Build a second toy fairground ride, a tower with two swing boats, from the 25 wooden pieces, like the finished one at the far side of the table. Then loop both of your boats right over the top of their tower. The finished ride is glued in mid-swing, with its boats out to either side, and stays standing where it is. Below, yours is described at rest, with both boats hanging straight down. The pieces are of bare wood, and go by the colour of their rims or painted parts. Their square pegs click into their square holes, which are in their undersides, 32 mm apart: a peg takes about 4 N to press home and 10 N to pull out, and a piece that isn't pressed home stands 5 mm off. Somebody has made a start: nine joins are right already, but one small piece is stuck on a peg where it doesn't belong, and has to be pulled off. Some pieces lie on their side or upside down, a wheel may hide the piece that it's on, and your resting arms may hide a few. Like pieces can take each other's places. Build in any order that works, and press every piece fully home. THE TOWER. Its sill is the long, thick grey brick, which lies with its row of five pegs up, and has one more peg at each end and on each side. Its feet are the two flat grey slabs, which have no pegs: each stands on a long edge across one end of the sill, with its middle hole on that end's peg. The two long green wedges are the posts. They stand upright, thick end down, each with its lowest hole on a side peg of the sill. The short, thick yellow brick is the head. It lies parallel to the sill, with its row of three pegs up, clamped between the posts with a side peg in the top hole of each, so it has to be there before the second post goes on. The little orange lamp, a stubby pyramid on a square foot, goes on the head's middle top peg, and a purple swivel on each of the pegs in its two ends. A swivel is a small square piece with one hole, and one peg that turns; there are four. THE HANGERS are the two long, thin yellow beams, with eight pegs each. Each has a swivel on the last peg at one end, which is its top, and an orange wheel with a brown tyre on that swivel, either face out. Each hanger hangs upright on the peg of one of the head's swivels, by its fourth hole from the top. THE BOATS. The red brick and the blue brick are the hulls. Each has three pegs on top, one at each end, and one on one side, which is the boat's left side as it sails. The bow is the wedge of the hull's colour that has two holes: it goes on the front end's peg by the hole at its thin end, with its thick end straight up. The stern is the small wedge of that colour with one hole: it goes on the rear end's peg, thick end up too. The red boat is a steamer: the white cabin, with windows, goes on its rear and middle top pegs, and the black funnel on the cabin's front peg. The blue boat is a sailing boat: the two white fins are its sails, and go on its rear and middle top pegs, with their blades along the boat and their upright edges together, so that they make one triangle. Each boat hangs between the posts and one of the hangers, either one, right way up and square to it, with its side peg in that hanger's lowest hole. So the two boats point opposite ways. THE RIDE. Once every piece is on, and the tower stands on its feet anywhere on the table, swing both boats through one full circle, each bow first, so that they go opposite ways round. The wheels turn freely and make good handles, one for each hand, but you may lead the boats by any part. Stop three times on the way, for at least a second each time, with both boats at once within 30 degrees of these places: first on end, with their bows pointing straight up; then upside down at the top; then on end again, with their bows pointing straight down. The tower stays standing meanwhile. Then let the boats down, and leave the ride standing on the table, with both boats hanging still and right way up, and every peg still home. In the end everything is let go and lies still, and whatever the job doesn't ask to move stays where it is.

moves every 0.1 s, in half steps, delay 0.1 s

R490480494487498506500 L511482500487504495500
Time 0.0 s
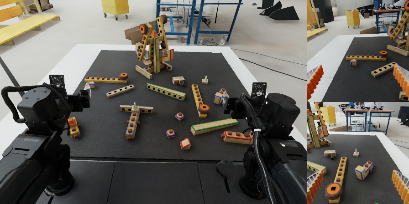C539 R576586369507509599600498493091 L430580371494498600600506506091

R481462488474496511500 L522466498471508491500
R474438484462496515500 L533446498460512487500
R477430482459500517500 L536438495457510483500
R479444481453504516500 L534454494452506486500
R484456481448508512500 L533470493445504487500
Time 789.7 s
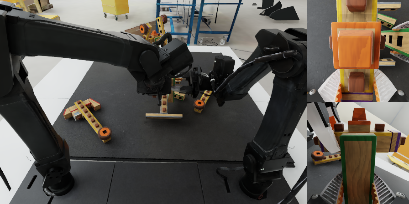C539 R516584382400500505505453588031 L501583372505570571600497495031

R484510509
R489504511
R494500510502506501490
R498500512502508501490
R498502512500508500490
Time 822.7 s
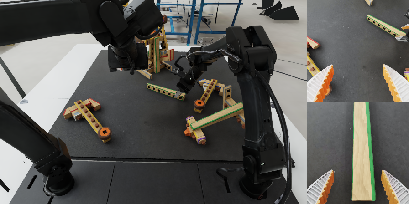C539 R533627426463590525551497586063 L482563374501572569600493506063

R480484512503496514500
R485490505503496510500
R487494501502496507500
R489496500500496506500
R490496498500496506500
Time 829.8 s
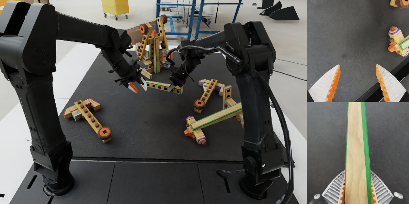C539 R520617419459589521540497592028 L487598391556583504577449462047

R518460415504478474490 L514504520500522451500
R519464422505480476490 L511504517500520455500
R515464418510472480490 L503508520502518451500
R513468415514466482490 L505502521506518446500
R508478424519460490490 L524514522506516445500
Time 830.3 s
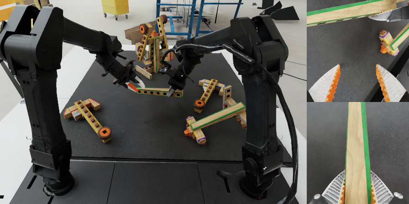C539 R518614405464592516527494596028 L485600395572569500562435456047

R496480445526456499490 L541526522508514445500
R486484475532458510490 L543518510508514458500
R475484497537458521490 L534502507505510470500
R466478510539460528490 L525488503504508478500
R462472520541460533490 L520490497502508484500
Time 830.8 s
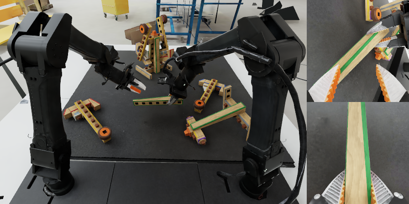C539 R517617395459590515506486599028 L487604399584554499547426451047

R463464524544462536490 L517494494499508485500
R464462527544462536490 L516496493497506486500
R477460521536472529490 L516496493496506488500
R481458523537474527490 L514498492496506488500
R485464518535474526490 L514498491496506488500
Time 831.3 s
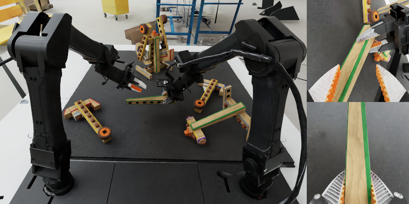C539 R510617397441578520491469595028 L488603400585552500545426450047

R489468511530478522490 L514498491496506488500
R489466511534476524490 L514498491496506488500
R488468510537472525490 L514500491496506488500
R492472505533478521490 L514500491495506490500
R492470505534476522490 L512502492495506492500
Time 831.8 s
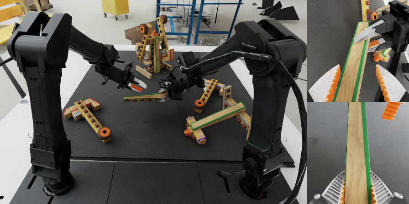C539 R507615399429567522484454587028 L488603400586551500544426449047

R492470503538474523490 L512502492495506492500
R497474503531478519490 L512502492495506492500
R502480501523486513490 L512502492497504492500
R502484501516490508490 L510502491497504492500
R506492496510494506490 L510502491497504492500
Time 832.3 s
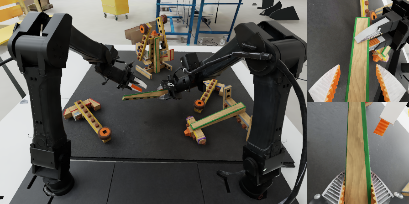C539 R505611400420556523481440578028 L488603400586551500544426449047

R508496497507496503490 L510502491496504494500
R508498495506496502490 L511500494496504494500
R510498495 L511500494496504494500
R510498495 L509500493497504492500
R510498495 L509500493497504492500
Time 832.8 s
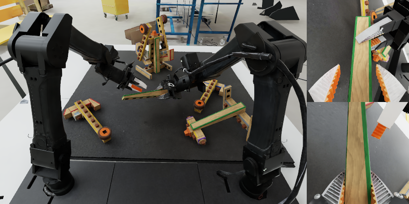C539 R504611400419554523480438576028 L488603400586551500544426449047

R510498495 L511500494496504494500
R510498495 L511500494496504494500
R508498497 L509500493496504494500
R504494500 L509500493497504492500
R502490501 L511500494496504494500
